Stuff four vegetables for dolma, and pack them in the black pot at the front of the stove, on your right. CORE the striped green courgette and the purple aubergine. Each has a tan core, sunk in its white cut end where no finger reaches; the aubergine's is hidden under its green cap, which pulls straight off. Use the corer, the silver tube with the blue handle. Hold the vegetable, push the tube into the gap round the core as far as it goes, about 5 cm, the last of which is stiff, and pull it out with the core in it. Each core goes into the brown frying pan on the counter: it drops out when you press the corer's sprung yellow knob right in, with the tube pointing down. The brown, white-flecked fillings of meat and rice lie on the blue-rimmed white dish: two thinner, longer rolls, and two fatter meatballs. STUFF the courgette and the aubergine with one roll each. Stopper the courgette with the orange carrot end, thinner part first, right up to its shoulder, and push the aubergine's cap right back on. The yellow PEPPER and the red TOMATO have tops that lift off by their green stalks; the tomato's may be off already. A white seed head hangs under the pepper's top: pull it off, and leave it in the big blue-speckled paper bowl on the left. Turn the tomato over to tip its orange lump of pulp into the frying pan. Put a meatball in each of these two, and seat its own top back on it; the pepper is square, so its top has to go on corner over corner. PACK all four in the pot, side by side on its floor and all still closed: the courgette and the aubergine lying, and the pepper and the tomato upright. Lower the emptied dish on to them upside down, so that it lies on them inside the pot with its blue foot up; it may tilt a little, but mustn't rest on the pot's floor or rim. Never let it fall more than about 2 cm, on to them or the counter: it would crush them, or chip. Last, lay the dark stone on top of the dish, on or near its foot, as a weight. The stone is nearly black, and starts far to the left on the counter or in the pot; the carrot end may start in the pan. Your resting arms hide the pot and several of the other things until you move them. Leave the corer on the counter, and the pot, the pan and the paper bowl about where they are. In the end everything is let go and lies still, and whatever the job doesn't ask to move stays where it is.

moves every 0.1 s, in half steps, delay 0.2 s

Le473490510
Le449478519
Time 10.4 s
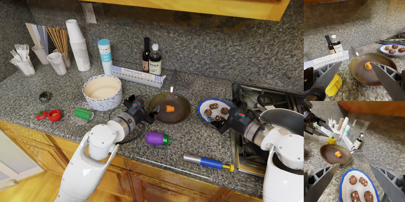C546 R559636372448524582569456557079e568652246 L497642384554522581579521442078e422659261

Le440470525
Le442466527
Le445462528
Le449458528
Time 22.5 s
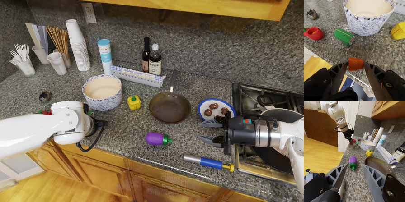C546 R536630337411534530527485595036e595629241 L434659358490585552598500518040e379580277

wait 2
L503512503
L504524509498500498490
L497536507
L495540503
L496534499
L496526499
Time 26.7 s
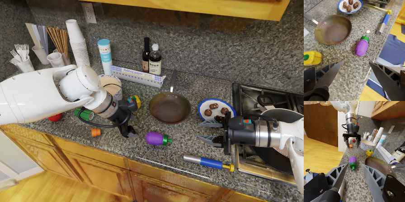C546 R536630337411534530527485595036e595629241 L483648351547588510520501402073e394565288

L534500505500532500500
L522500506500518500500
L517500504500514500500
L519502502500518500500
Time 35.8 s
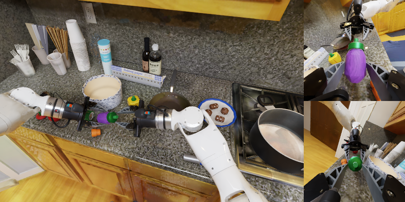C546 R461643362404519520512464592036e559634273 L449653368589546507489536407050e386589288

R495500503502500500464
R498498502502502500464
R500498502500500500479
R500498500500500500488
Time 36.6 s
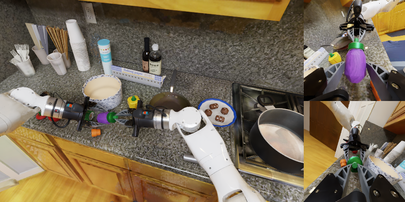C546 R459643363404519520513464592013e559634274 L448653368589546507489536407050e386589288

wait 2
R507494496
R515490495
R527482490
R536476488
R538480486497504497490
R535486484494508491490
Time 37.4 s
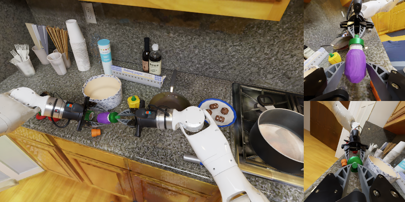C546 R463641361404519520512464592013e561634273 L449653368589546507489536407050e386589288

R521496485488512484490
R512506487483516479490
R504508483482516475490
R504506483482516475490
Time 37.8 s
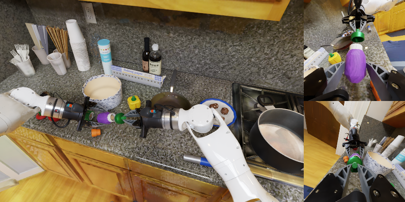C546 R468641359408530525517471594013e568634269 L449653368589546507489536407050e386589288

R503504485484516475490
R503506487484518475490
R501504487484516475490
R501504485484516475490
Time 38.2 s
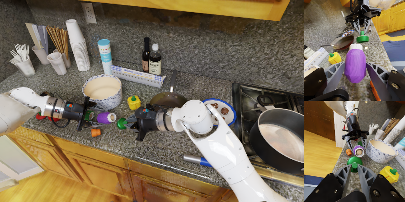C546 R470645356420551531525483595013e571631270 L449653368589546507489536407050e386589288

R499502486484516475490 Le495508495
R499502486485516477490 Le495508495
R499502488484516475490
R499502486482516475490 L499504496
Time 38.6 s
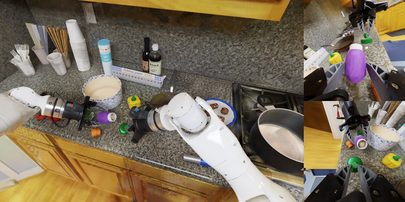C546 R472648352435569532536491593013e570623275 L449652368589546507489536407050e386590288

R523512493478524466490e510270539 L497506497
R537516500475530460490e476268532 L500504498
R543516501474534457490e444280524
R544512503476534454490e415298514
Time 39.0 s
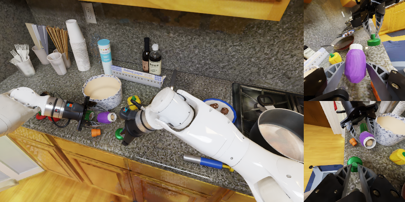C546 R468650347447581525542499591013e569598281 L449653368589546507489536407050e386590288

R537516508483528461490e413352507
R527520512492518471490e427412504
R510532510499508486490
R501544506
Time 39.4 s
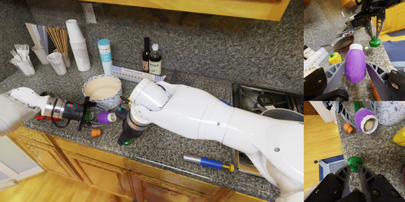C546 R473655345468593519556502583013e560575284 L449653368589546507489536407050e386590288

R500540498
R501532496e485482497
R500514498498498500518e485474495
R504500499500498498518
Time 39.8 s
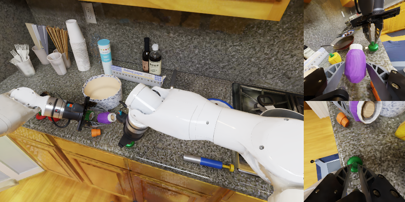C546 R473662347472594520558500581013e556573285 L449653368589546507489536407050e386590288

R501494506502500500513
hold
hold
hold
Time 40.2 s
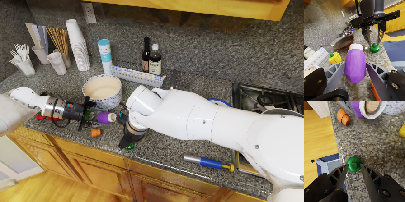C546 R474663346472594519557500582029e554570284 L449653368589546507489536407050e386590288

hold
R502482500
R503464497
R514444491
R526436486501496504500e517436466
R521452493e505438468
R546474496503496497523
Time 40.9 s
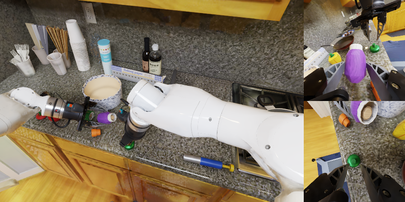C546 R476656345472594519557501582029e556566282 L449653368589546507489536407050e386590288

R558488483502494502523
R572494482501494504512
R574496482501492504500e547474461
R572498482500492502500e540472459
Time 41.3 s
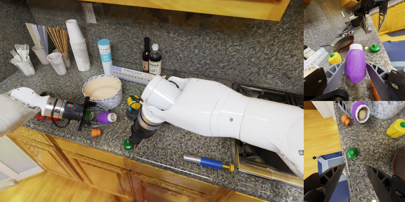C546 R485651342470593519553500585051e562558276 L449653368589546507489536407050e386590288

R576498481502492500500
R570498483503492503500
R570500481501492504500
R570498481501492504500 L515498493500498500490e489502486
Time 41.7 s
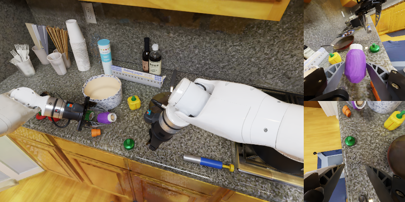C546 R499651339467593518547500588052e572555268 L449653368589546507489536407050e386590288

R570498481501494504500 L530496485498496500490e483498479
R571498480500494502500 L552488474496496499490
R570500481500492502500 L563486470494498501490
R570498483501492504500 L566488463492498502490
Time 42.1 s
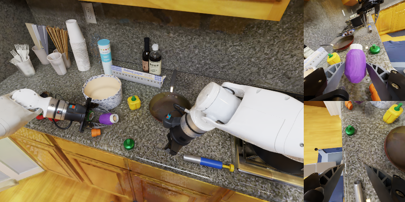C546 R515651334464592516541500591052e582556260 L454653366588547509491534406050e383590284

R570500481501492504500e544520460 L566488465492496502490
R570500481501494504500e542524460 L564490466494498501490
R566500482501494504500 L560490466494498501490
R570502481501492504500 L553492470494496501490
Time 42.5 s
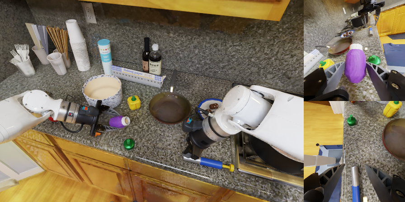C546 R528651331461591515535500594052e589557253 L465651360587549509493529404050e380588281

R570498485501492504500 L549492473494498501490
R573498486501494504500 L546494476497498503490
R570498485503494503500e529528465 L542494478497498503490
R568500485502496502500e528528467 L535492480
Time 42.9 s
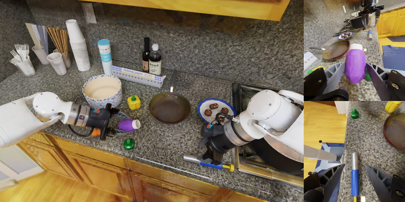C546 R543652326457590512528501596052e595561245 L476650355585551509496524403050e379587279

R555500488501496504500 L528492486498498500490
R543500491501496504500 L521494491
R537508490500496502500 L517494492
R528512490 L511496495
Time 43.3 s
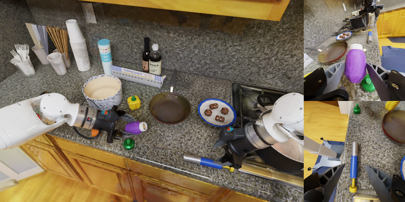C546 R554651324456589512524499597052e599565240 L481650352585552509497522402050e379587279

R525512493498498500500 L511494495
R519510494 L510494498500500500490
R515508495 L508496498
R507512494 L506496499
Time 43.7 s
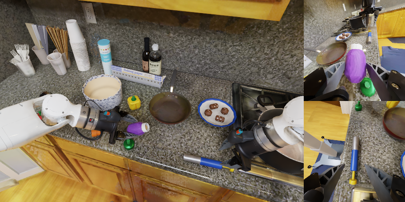C546 R559652323455589511522499598052e600566239 L483649351585552509497521402050e380586279

R502516498 L506496499
R500518498 L508496498500500500490
R498518498 L507496496
R498512498 L506496499
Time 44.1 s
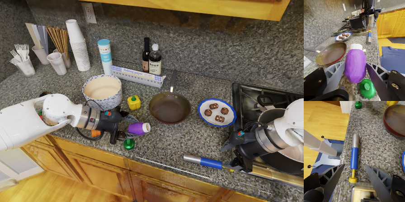C546 R560655322455589511522499597052e601567239 L484649350585552509497521402050e380586279

R497506497 L502496500
R499504496 L502496502
R500504498
hold
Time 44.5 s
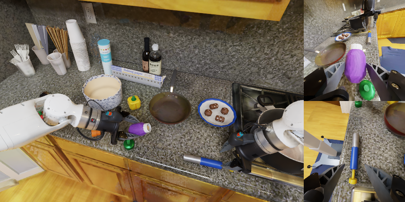C546 R560656322455589511522500597052e601568239 L485649350585552509497521402050e380586280

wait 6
R496510501
R490522502500504502500
R482540502500506502500
R476550501498506502500
R477546497
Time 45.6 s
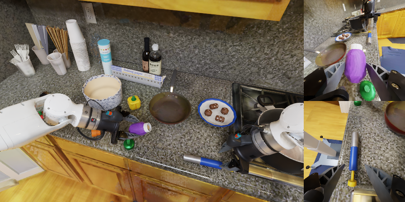C546 R559659323455589512524499597052e601568240 L485649350585552509497521402050e380586280

R479538496
R483526498
R485520497
R489510498500500500460
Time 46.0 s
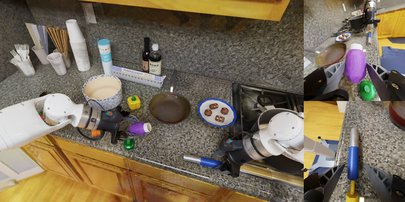C546 R556668324455588513526500597052e601571243 L485649350585552509497521402050e380586280

R491502498500500502460
R496498499500500502463
R498498498500500500474
R498498498500500500474
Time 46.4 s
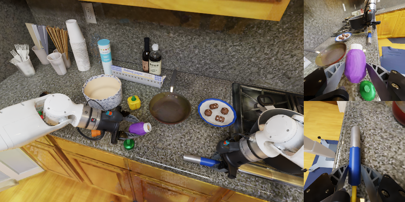C546 R555670324455588513526499597027e601571244 L485649350585552509497521402050e380586280

R496498499500500500474
R496482501
R496466501
R484436512503496495490e500486490
R474416520508494488490e492476493
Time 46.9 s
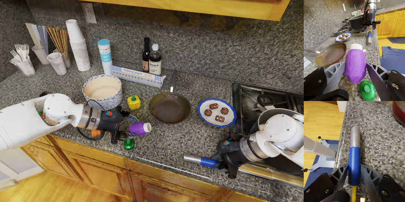C546 R555668323455589512526500596027e600570243 L485649350585552509497521402050e380586280

R452408535514490479490
R443412539516488472490
R434412543517484468490
R438416542517484466490
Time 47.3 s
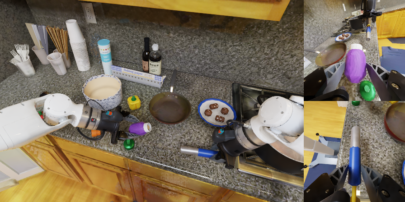C546 R550654328466593515523493597027e597564244 L485649350585552509497521402050e380586280

R438416542517484468490e439444538
R438416542516486468490e434450537
R445428537512488473490
R450436533513490475490
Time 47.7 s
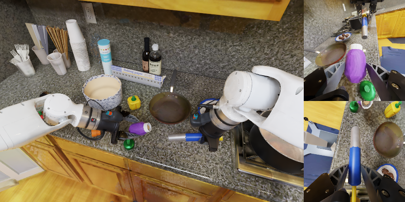C546 R537636337489597524509477597027e584551252 L485649350585552509497521402050e380586280

R464456524508494482490
R471472517506494490490
R484484510505498493490
R485490507
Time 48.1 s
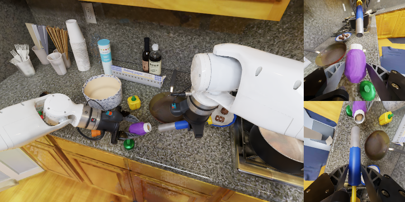C546 R530628342499596528501472596027e574545256 L485649350585552509497521402050e380586280

R483494506
R483496506
R486498503
R486502503
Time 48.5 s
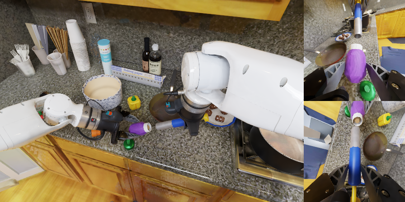C546 R527627343502595530499470595027e571544258 L485649350585552509497521402050e380586280

R486504503
R488502501
R494498501
R496496501
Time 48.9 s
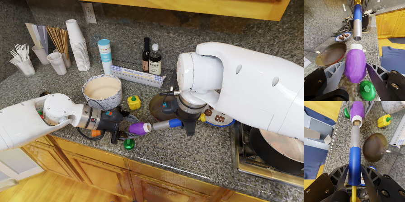C546 R525628344502595530499470595027e570544259 L485649350585552509497521402050e380586280

R498498500
R498498498
R496498499
R496498499
R498498498
hold
R496498499
R496498499
R498498498
R498498498
R496498499
R496498499
R498498498
R498498498
R496498499
R496498499
R498498498
hold
R496498499
R498498498
R498498498
R496498499
R486506503502500498490
R475512506
R460520505
R457522507
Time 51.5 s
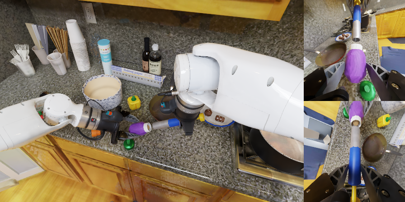C546 R524628344503595531499469595027e569544260 L485649350585552509497521402050e380586280

R454522506
R452522506
R458518505
R466516503
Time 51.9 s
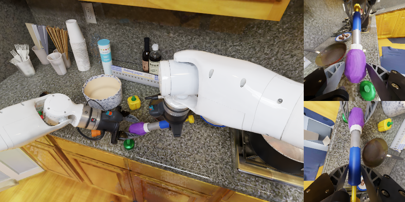C546 R516633346504595531499469595027e564546265 L485649350585552509497521402050e380586280

R472512502
R474512502
R478508501
R480506500e478494503
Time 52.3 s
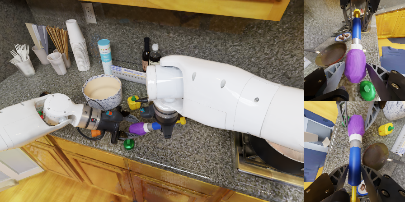C546 R510636347504595531499469595027e560547269 L485649350585552509497521402050e380586280

R486502501e482492500
R494498499
R503492497 L502498498
R513488495 L502498498
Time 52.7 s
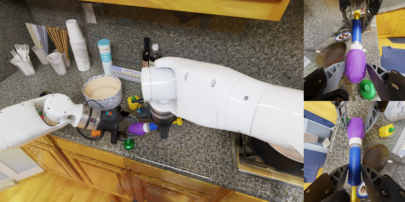C546 R507638347504595531499469595027e558547269 L485649351585553509497521402050e380586280

R531480491
R541474491
R547470492
R546472494
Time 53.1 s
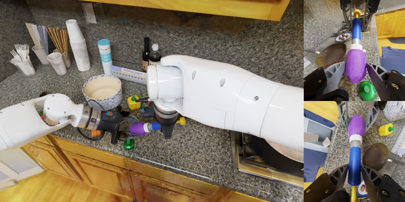C546 R512635346503595530499470595027e561545267 L485649350585552509497521402050e380586280

R528482496
R524484497
R528482496
R524484497
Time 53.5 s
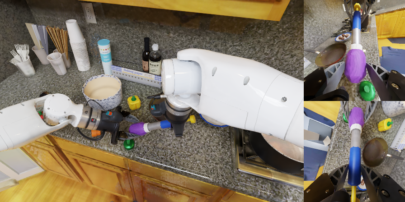C546 R518632345503595530499470595027e565544263 L485649350585552509497521402050e380586280

R520486496
R517488494
R518488498
R512490497
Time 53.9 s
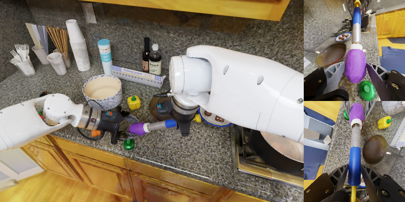C546 R522629345503595530499470595027e567543260 L485649350585552509497521402050e380586280

R512490497
R514490497
R512492497
R510492498
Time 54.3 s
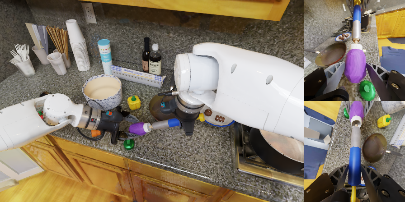C546 R525628344503595530499470595027e568543259 L485649350585552509497521402050e380586280

R509492496
R508494498
R502496500
hold
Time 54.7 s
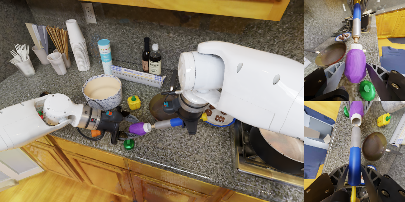C546 R527627344503595531499469595027e569542258 L485649350585552509497521402050e380586280

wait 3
R501498504503498495490 L493502508497496503490
R500498510506494490490 L486504513493492508490
R498500519510488481490 L475504526489486517490
R498500527515484476490 L465506536486480521490
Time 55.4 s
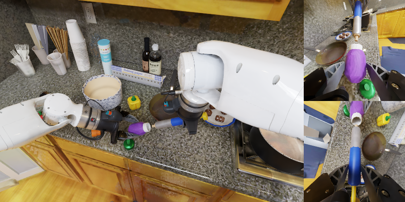C546 R527626345505595532497468595027e568542258 L484649351584554510499519402050e380586280

R494500530516482472490 L460504543487478523490
R495500532518482471490 L460506543487478523490
R495500532518480471490 L460506543487478523490
R496502529516480470490 L458508544485476526490
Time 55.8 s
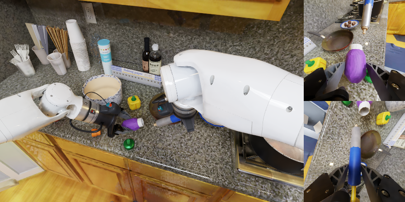C546 R526626351516589543481460590027e562540259 L476652359572568515512510401050e382583281

R497500531518482469490 L458508544485476524490
R495500532518482471490 L460506543485478524490
R497502531516480472490e472502512 L467518536488482519490
R497502531516480470490 L477528527493488514490
